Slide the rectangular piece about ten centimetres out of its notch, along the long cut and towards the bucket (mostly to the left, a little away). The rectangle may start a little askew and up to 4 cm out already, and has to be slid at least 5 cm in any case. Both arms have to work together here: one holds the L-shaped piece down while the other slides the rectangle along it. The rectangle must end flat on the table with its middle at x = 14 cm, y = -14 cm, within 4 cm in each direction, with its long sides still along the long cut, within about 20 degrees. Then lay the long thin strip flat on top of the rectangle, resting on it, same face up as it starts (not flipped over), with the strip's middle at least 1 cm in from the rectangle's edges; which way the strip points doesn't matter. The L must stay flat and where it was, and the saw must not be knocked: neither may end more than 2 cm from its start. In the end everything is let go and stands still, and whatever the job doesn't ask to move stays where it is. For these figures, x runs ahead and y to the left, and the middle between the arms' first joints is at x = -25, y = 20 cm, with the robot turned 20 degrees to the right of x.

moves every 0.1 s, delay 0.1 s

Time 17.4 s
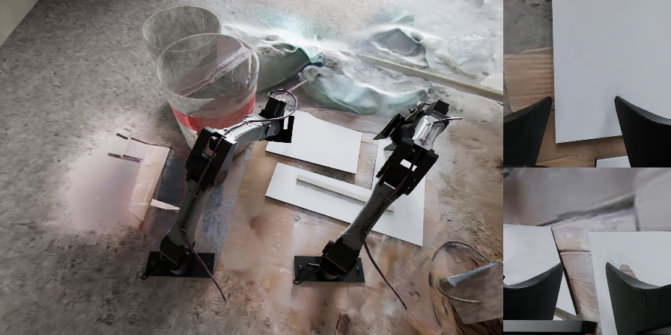C558 R623716417477581554576550458057 L525719425533575557594480472085

R500514497 L496511502
R500514497 L496511502
R500514497 L496511502
R500514497 L496511502
R500514497 L496511502
R500514497 L496511502
R500514497 L496511502
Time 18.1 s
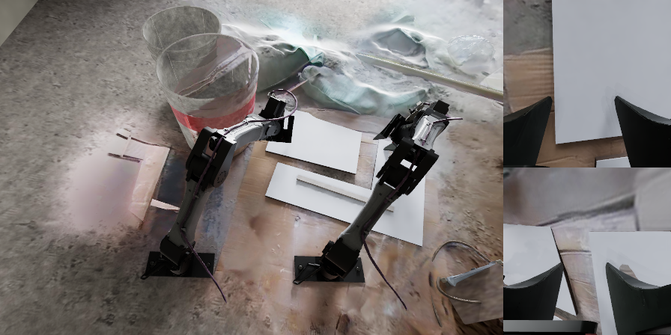C558 R623716417477581554576550458057 L525719426533575558594480472085

R500514497 L496511501
R500514497 L496511500
R500514497 L496510499
R500514497 L496511499
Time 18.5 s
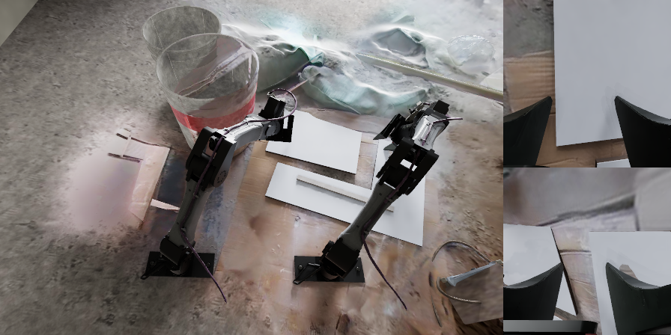C558 R623716417477581554576550458057 L525719426534574558594479472085

R500515497 L504509495497500500500
R500514497 L511508491495501500500
R500514497 L517506489495503498500
R500514497 L522504488495504496500
R500514498 L527503484495507494500
R500514497 L534502479495509493500
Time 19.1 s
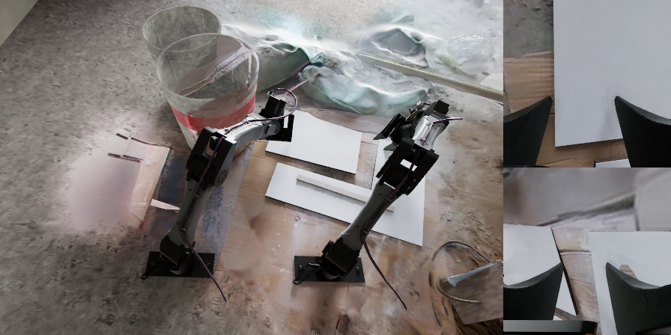C558 R623716417477581554576550458057 L526719427534574558594478473085

R500514497 L539501474494511491500
R500514497 L544499469494512490500
R500514497 L548499464494512490500
R500514497 L552499459493513490500
R500514497 L554499455493513490500
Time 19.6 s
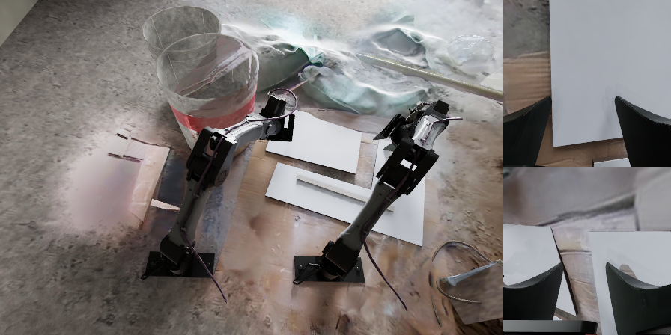C558 R623716417477581554576550458057 L526718426535574557594478473085

R500514498 L556498451493513489500
R500514497 L556498451493513489500
R500514497 L556498451491514488500
R500514497 L555497451490515487500
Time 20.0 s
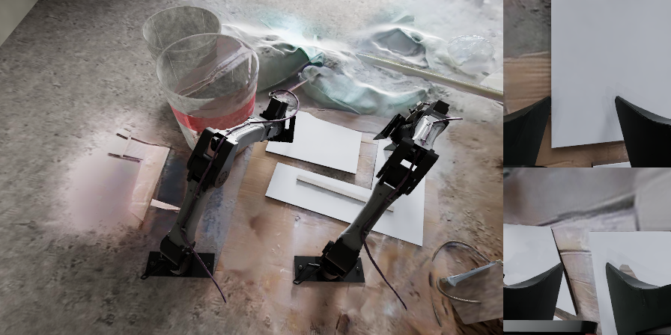C558 R623716417477581554576550458057 L527719426532573560594480474086

R500514497 L555497451490515487500
R500514497 L555497451490515487500
R500514497 L555497451489515487500
R500514497 L555497451489515487500
